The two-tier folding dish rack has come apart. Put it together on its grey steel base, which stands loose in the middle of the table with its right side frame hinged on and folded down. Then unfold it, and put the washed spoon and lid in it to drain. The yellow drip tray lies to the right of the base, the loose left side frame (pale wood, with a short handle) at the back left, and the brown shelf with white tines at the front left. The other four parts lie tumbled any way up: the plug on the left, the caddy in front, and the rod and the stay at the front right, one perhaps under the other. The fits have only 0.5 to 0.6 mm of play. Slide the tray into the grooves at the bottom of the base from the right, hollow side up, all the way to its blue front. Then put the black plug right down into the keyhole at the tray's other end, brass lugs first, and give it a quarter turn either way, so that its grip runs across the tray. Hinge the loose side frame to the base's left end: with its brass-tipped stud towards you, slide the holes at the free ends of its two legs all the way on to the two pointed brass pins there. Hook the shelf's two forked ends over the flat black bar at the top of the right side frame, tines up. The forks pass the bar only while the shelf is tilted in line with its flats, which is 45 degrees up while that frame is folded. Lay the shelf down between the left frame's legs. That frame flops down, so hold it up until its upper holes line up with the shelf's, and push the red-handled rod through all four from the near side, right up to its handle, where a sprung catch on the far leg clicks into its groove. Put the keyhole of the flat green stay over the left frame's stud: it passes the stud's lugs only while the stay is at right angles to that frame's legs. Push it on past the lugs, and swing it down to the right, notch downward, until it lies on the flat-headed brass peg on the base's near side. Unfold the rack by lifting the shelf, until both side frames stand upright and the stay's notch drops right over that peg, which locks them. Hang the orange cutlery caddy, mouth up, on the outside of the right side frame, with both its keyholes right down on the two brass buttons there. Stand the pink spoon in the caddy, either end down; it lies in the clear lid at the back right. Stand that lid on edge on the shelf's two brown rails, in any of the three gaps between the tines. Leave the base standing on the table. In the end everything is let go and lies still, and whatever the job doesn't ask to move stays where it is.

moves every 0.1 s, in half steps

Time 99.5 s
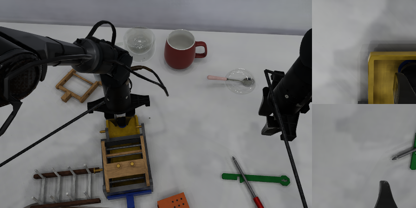C557 R557635326491600498488497401040 L479666342500599489600501510019

L496502496
L496502496
L498502498
L498502498
L498502498
hold
L498500498498500500540
L498500498498500500540
L496502494498500500540
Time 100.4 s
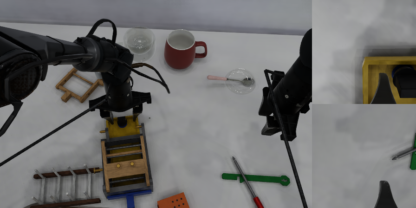C557 R557635326491600498488497401040 L480666343501600491599500510055

L489506487496500502540
L489506485494500502532
L491504487494500502516
L495502490
L497500492
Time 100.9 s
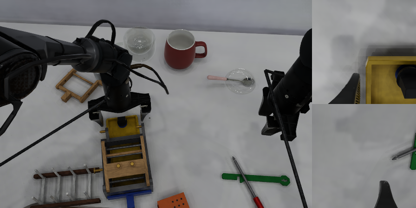C557 R557635326491600498488497401040 L479666343501600490599500510094

L497500492
L498500494
L500506494492500501500
L502512496488500499500
L502510498488500497500
